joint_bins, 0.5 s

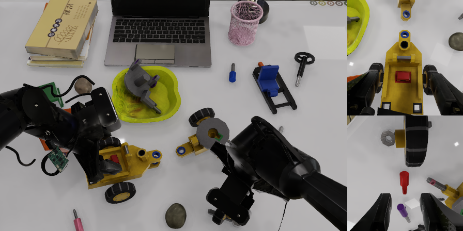R joints 27 91 -59 -17 52 -100, 291 -189 82, 20 -16 -97, 62 78 1, 34. L joints -21 104 -75 -27 54 62, 338 85 119, 16 -45 -88, -95 -33 0, 63. Camera 6 -37 726, 56 -1 -83, -1 -100 0

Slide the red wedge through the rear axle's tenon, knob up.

122 139 138 125 109 128 97 128 128 128 128 128 128 180
